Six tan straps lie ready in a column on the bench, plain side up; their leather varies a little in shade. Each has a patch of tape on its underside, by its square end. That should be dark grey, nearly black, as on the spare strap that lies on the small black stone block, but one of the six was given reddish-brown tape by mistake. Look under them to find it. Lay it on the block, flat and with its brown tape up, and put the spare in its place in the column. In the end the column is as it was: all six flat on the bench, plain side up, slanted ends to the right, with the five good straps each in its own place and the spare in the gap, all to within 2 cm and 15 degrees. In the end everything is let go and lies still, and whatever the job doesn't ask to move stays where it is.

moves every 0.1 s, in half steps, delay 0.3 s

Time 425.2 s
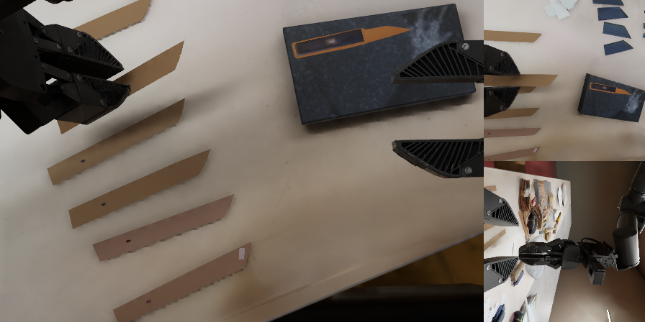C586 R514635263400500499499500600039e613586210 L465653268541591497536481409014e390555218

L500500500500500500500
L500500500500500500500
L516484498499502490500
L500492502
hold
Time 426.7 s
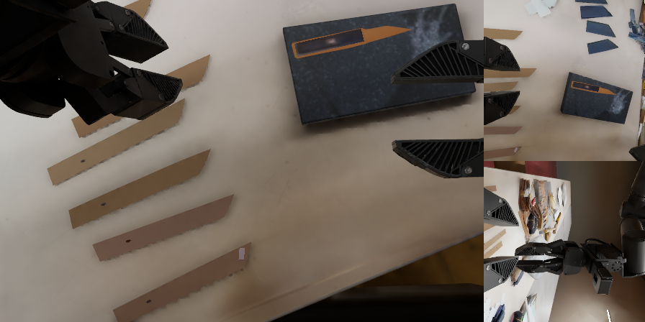C586 R514635263400500499499500600039e613586210 L474654271531595499539486409028e399557227

L508526505500500516500
L499528506500498518500
L508526501500500516500
L504522502501498514500e542494520
L504514500499498508500e532484519
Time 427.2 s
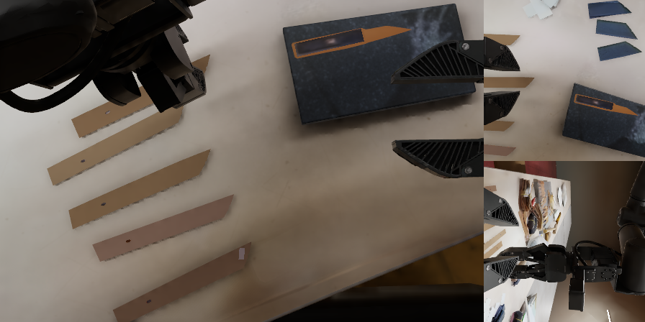C586 R514635263400500499499500600039e613586210 L476663273509600500542497409028e416563238

L495510508501500506500
L495510506
L500510502
L498512500
L500512500e505488507
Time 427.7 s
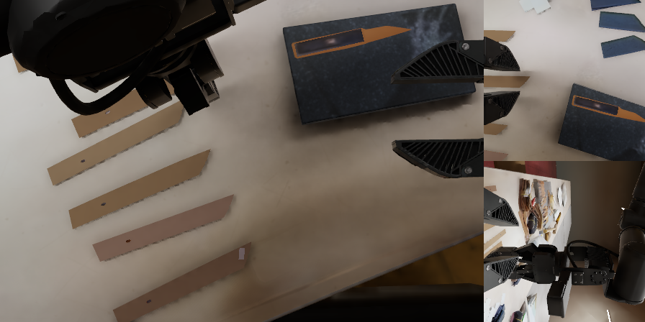C586 R514635263400500499499500600039e613586210 L477668273500600500543500410028e424563242

L500512500e507484507
L495504506
L498500504
hold
hold
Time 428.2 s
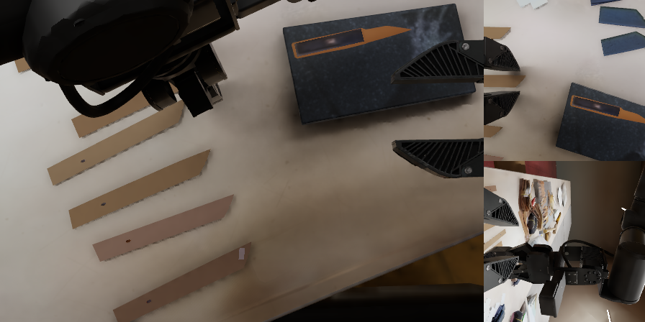C586 R514635263400500499499500600039e613586210 L477671273500600500543500410028e425562242

hold
L500504500
L498508498
L498512496
L498512496500502500500
L498512498
L498512498
L500508498
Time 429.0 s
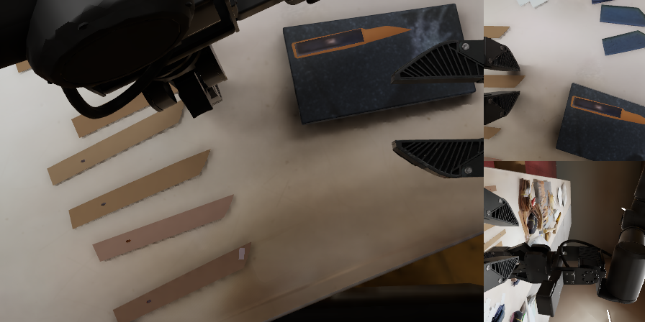C586 R514635263400500499499500600039e613586210 L477672273500600500543500410028e425562242

hold
hold
hold
hold
hold
